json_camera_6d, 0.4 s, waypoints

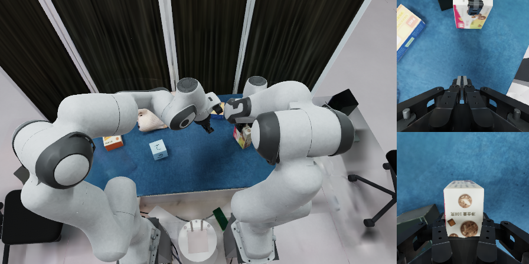R 234 -21 1175, 2 54 84, -88 40 -24, 40. L 40 -15 1042, 23 42 88, 49 73 -48, 1. Camera 1105, -1 -54 -84
{"right": {"position": [0.234, -0.021, 1.175], "rotation": [0.471, 0.737, -0.485, -0.882, 0.404, -0.243], "gripper": 0.040}, "left": {"position": [0.040, -0.015, 1.042], "rotation": [0.838, -0.544, 0.039, 0.493, 0.725, -0.480], "gripper": 0.001}}

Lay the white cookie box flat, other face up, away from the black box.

{"right": {"position": [0.238, -0.022, 1.180], "rotation": [0.463, 0.738, -0.491, -0.886, 0.394, -0.245], "gripper": 0.000}, "left": {"position": [0.040, -0.015, 1.043], "rotation": [0.838, -0.544, 0.040, 0.494, 0.726, -0.479], "gripper": 0.000}}
